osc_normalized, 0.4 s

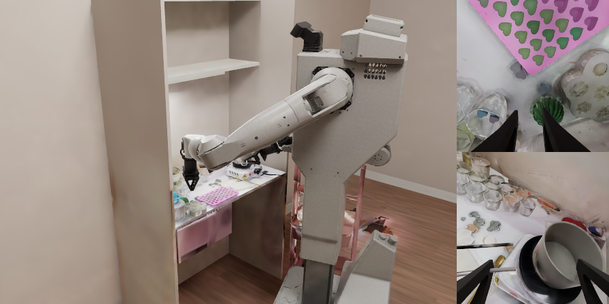R 439 -256 137, 91 0 -41, 13 -95 29, 89. L 600 86 70, 0 0 -100, -56 83 0, 26. Camera -230 1677 897, 35 -87 -34, -93 -38 0

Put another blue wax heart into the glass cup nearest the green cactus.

[0.000, 0.000, 0.000, 0.000, 0.000, 0.000, -0.97, -0.053, 0.058, -0.110, 0.000, 0.001, 0.021, 0.40]
